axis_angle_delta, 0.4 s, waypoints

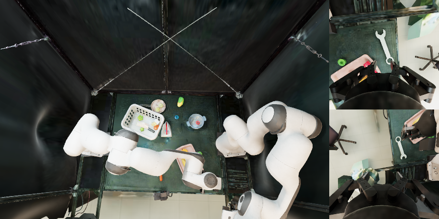R -421 -372 221, 0 0 -100, 98 -20 0, 85. L -258 -254 85, -4 -4 -100, -99 15 3, 46. Camera -232 -28 1377, 35 1 -94, 0 -100 -1

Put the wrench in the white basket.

right position: 0.0 0.0 0.0
left position: -1.6 -2.9 -4.3; rotation: -0.19 0.11 0.98 22.4; gripper: 4.6
